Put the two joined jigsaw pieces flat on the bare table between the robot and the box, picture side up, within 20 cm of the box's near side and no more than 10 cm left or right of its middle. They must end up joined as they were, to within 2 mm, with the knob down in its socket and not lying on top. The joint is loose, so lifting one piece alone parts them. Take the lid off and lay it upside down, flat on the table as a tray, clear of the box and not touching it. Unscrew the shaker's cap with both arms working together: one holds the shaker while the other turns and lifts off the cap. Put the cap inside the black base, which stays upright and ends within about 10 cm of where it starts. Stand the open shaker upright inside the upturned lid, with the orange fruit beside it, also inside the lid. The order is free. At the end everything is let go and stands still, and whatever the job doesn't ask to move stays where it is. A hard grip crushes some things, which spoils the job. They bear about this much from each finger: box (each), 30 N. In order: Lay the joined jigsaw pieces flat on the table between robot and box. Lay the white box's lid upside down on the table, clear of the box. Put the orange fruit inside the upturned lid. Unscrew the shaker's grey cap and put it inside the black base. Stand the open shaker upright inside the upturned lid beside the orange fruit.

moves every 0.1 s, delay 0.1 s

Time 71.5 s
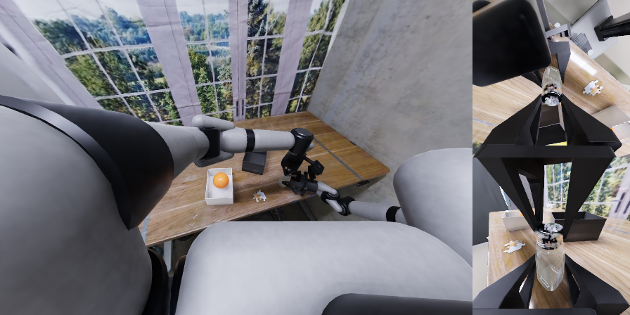C546 R554629342407507537537499593046e607565267 L555616342499600500442500419032e476546308

L501503498500461500500
L501501498500478500500
L501498498500494500500
L501493499
L500488499
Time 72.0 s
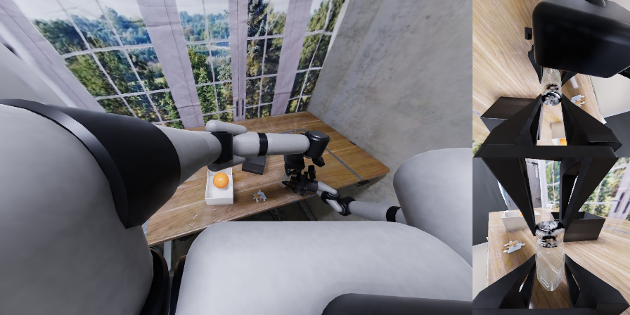C546 R554629342408507537538499593046e607565267 L555616342499600500480500402032e483548307

L501484499
L501482499
L501488499e500486502
L500495499e500490501
R502499501 L498498502
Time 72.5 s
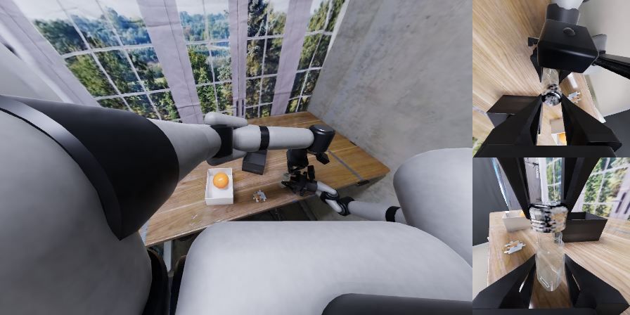C546 R553629342407506537537499593046e607565267 L556610340500600499479499402032e483544307

R502499501 L498500503
R502499501 L498499503
R502499501 L498500502
R502499501
hold
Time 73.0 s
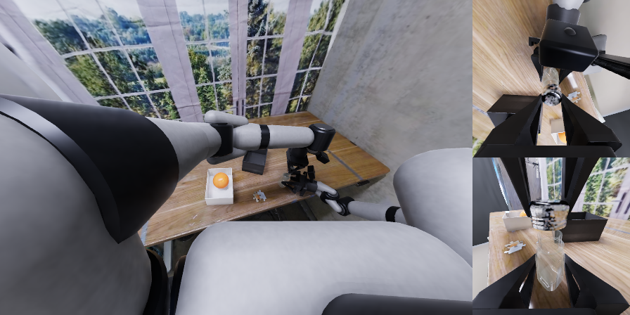C546 R553629341407506537537499593046e607565267 L556610341500600499479499402032e482543308

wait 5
L483498519500502500500
L467497537
R500500501500499500508 L455496548500502500500
L455497547
R501500500499500500517 L457497545499503500500
R501500501499501499517 L457496546499503500500e485486501
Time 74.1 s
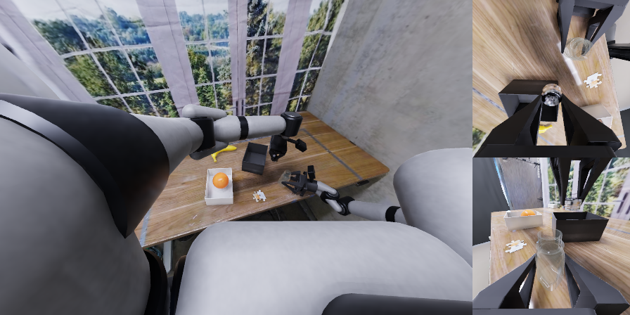C546 R554630341407507535535500594048e607565267 L539609360500600501475501403032e472540309

R500497501498501494511 L465498537e492487500
R500496500496500489500 L474497529500501500500
R502489503497499487500 L487499518
R504488506497500487500 L494503510
R503490504497500487500 L498512504
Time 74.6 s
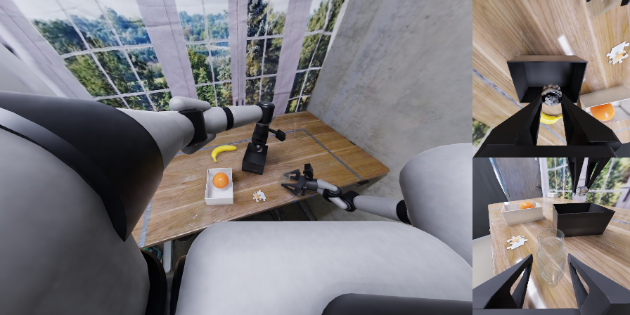C546 R553630341409522535536502593061e610557268 L524609375499600500472499404032e469537309

R501492501496500486500 L503519501
R502491503496500486500 L505530497
R503489504497499487500 L505535498
R503490504497499487500 L504538497
R502491502496500487500 L505538497
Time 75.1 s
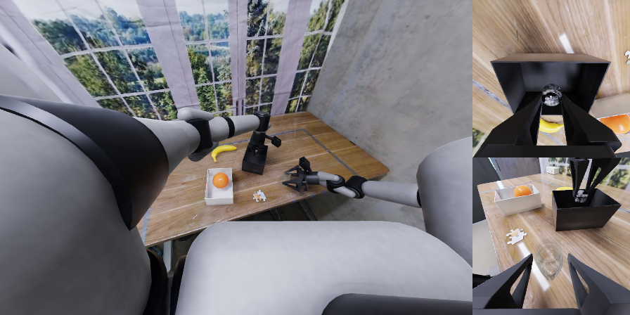C546 R554627341417546531536502593061e612543268 L522622377498600500473500404032e471543309

R500491502497500488500 L507528497
R501491503498500488500 L507520497
R501493502499500493492 L507515498
R500494502501500498492 L506513499
R500498500501500500485 L506508498499501498515
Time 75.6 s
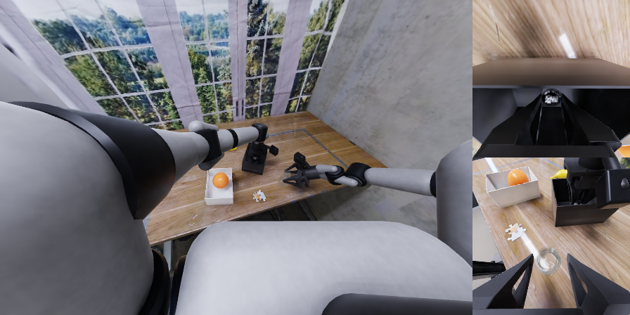C546 R554625341426561528536501593056e612535267 L522634376498600500472500404032e475549308

R500499500501500500485 L506503498499501498515
R500498500501500500485 L504499500500500499511
R499498500501500500485 L504498500
R500499500500500500492 L504498500
R500499500500499500492 L504499499
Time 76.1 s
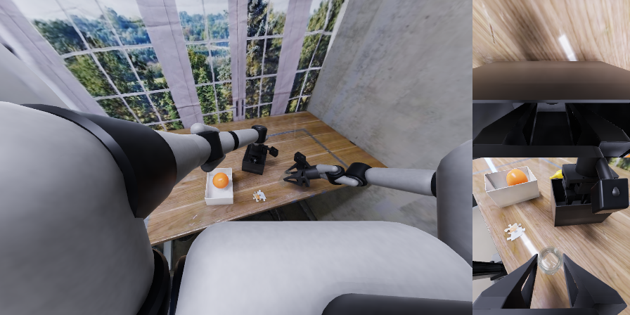C546 R555625341426561528536501593043e612535267 L523636376499600499472499404045e476550308

R500499500500499500492 L503499500
hold
hold
hold
hold
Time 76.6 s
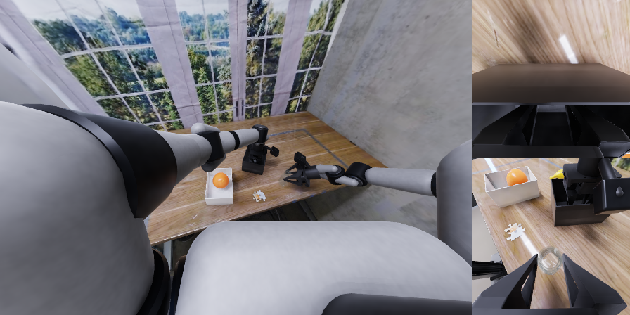C546 R555625341426561528536501593043e612535267 L524635376500600500472500404045e476550308

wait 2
R499494499 L499487500
R499490500 L499475500
R500475501 L499458501
R500463501 L497449501
R495460501 L496443501
R491464500 L495442500
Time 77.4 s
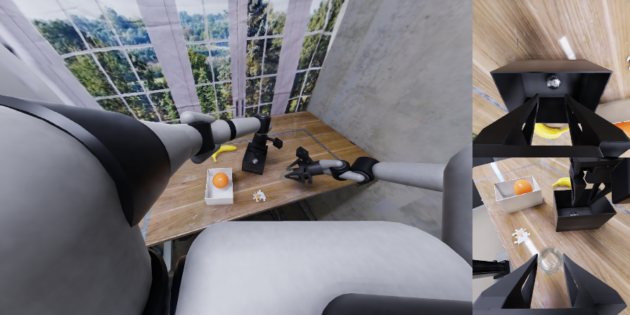C546 R554615341426561527535500594043e613529265 L525619376501600501471501404045e470542309

R474475493500498500490 L486449499501499501500
R462483491500495500490 L477456498502498500500
R451490489500493500490 L457471497505495500500e459472490
R443493488501492500490 L441483496508492500500e449475484
R439494487501492501490 L431489498511491500500
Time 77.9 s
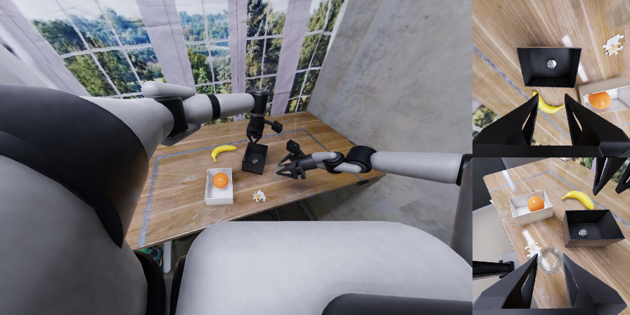C546 R538606336424562521527501596043e612525265 L516598375502600507474507404045e457529306

R440494487501492501490 L427492497511490499500
R441493487501492500490 L426495495510490499500
R440493486501492500490 L426495494510491499500
R439492486501492501490 L427497493510491499500
R439493486500492501490e481528529 L428498492510491499500
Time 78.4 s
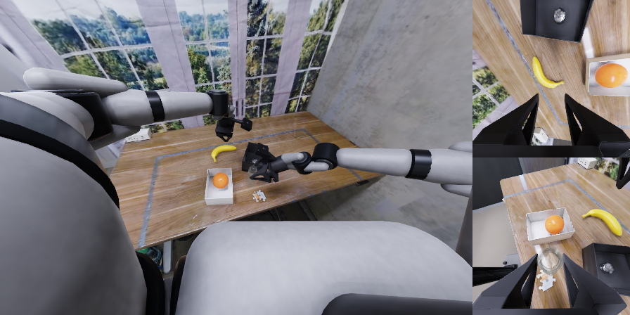C546 R509604329422562510514501599043e607533276 L482593374502596529488529405045e431522293

R442493486500493501490e479528528 L429498492510491499500
R445493487501494501490 L431497491509492498500
R460497490501496501490 L458499493505495498500
R472498494 L485500496
R488507498 L506500498
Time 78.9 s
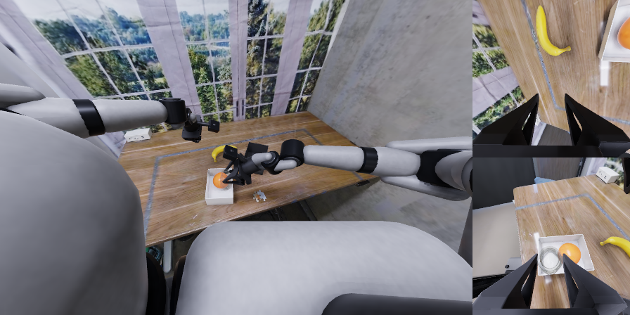C546 R485602323420561501502500600043e598544288 L451592372497590543501543410045e417519276

R496512500 L507500498
R499521501 L505500498
R499529500 L503500498
R498534498 L502500499
R497534498
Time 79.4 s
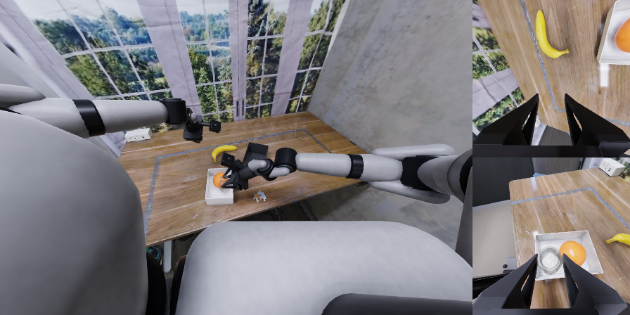C546 R484612323422562502503500600043e595550289 L453592371499591542500542409045e417519276

R497524499
R496516499
R496511499
R496510499
R498507499
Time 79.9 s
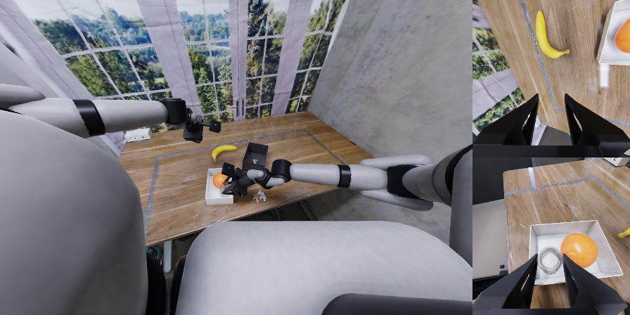C546 R484623323421562503503500600043e593556289 L454592371499591542500542409045e417519276

R497501498e500507498
R498501498e500506498
R500503498
R501502498
R501502498
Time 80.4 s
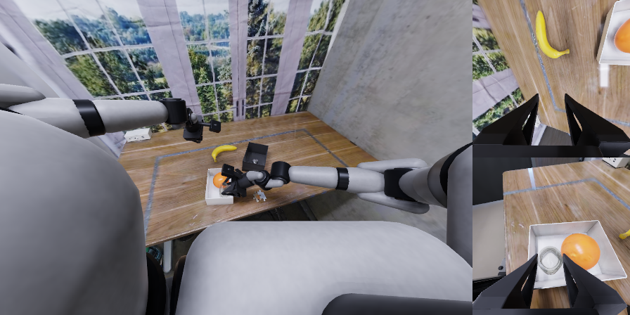C546 R483624323421561503503499600043e593558288 L454592371499591542500542409045e417519276

hold
hold
hold
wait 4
R500500499499500500515
R500500499500500500515
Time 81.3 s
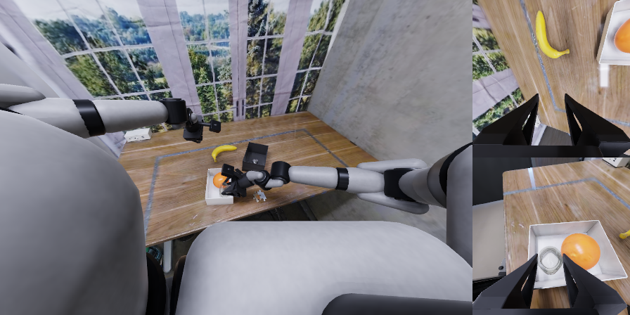C546 R483624323421561503503500600044e593558288 L454592371499591542500542409045e417519276

R499500500500500500511
R499498502
R500498502
R500498502
R500498501
R504492501
R508485500
R514479501
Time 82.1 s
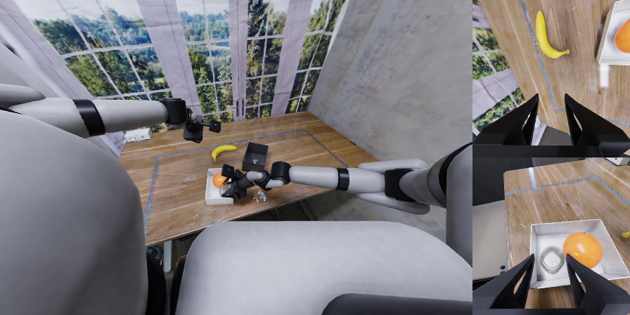C546 R484623322421561502503501600055e594557288 L454592371499591542500542409045e417519276

R517477501
R523475501
R527472500
R531471502
R531468503
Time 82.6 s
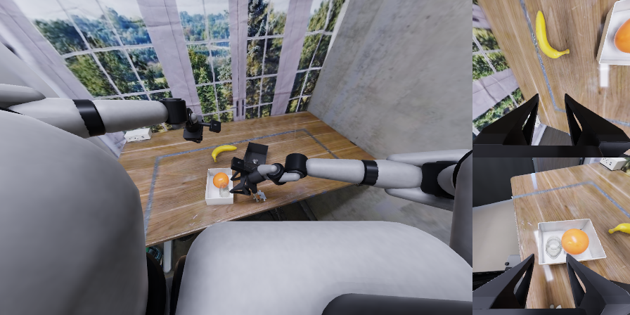C546 R494612321421562501503502600055e601546283 L454592371499591542500542409045e417519276

R530468503
R530468503
R519479502
R508490502
R499496500
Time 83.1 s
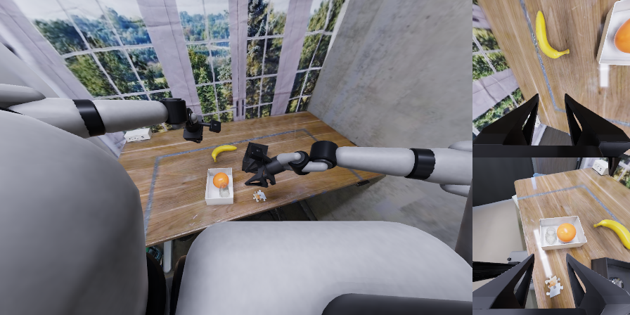C546 R506600322422562503504500600055e608532275 L454592371499591542500542409045e417519276

R497496499
R497496499
R499497500
R499498500
hold
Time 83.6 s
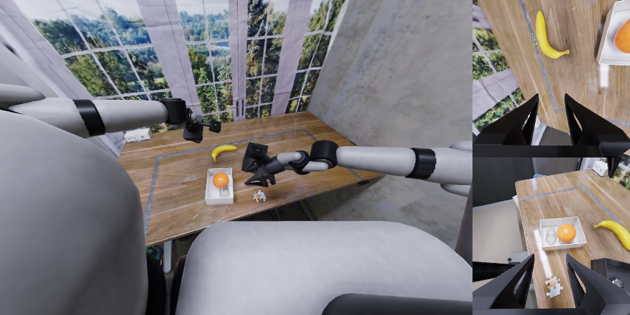C546 R506600322421562502504500600055e608532275 L454592371499591542500542409045e417519276

hold
hold
hold
hold
hold
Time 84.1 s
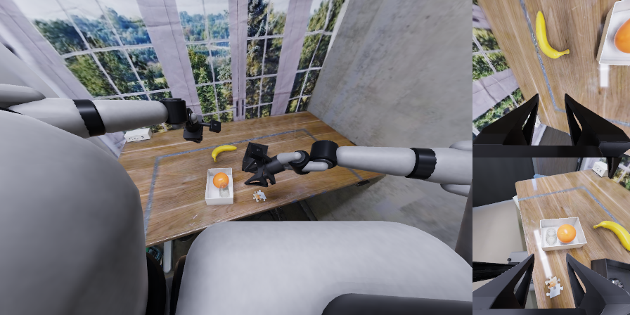C546 R506600322421562502503500600055e608532275 L454592371499591542500542409045e417519276

hold
hold
hold
hold
hold
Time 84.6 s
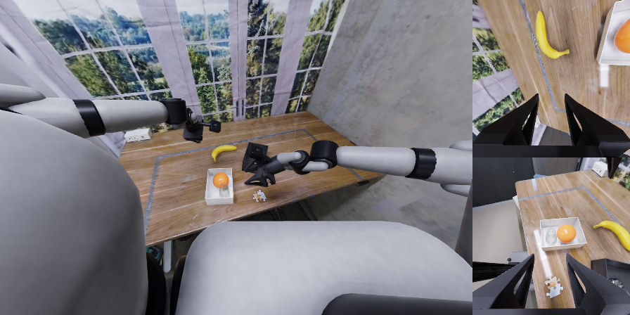C546 R506600322421562502503500600055e608532275 L454592371499591542500542409045e417519276

hold
hold
hold
hold
hold
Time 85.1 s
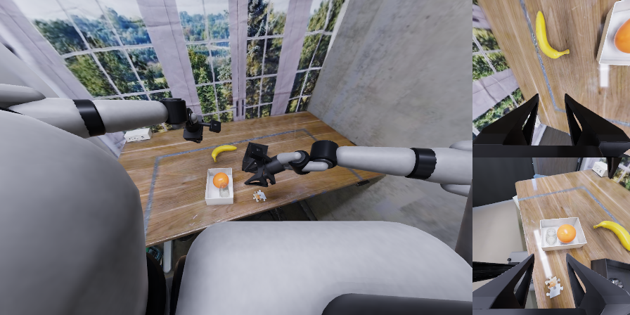C546 R506600322421562502503500600055e608532275 L454592371499591542500542409045e417519276

done
